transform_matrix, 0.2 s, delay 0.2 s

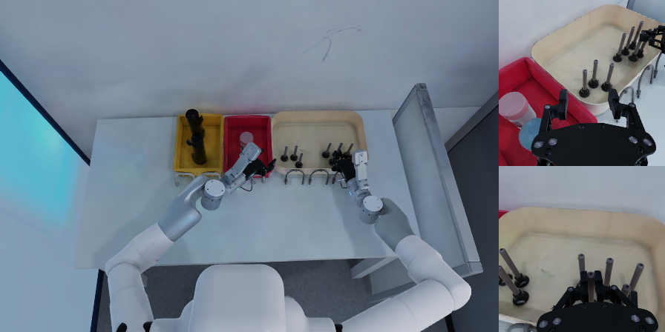R 617 -325 101, 93 25 -27, 26 -97 0, 8. L 563 -62 174, 69 -64 -35, -68 -73 0, 49. Camera 10 -15 1262, 43 1 -90, 1 -100 0
right matrix: 0.261 0.259 0.930 0.617 0.068 -0.966 0.250 -0.325 0.963 -0.002 -0.270 0.101; gripper: 0.008
left matrix: 0.257 -0.681 0.686 0.563 -0.244 -0.732 -0.636 -0.062 0.935 -0.004 -0.354 0.174; gripper: 0.049

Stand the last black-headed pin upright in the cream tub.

right matrix: 0.262 0.259 0.930 0.617 0.068 -0.966 0.250 -0.325 0.963 -0.002 -0.271 0.092; gripper: 0.022
left matrix: 0.257 -0.681 0.686 0.556 -0.243 -0.733 -0.636 -0.056 0.935 -0.003 -0.354 0.177; gripper: 0.050
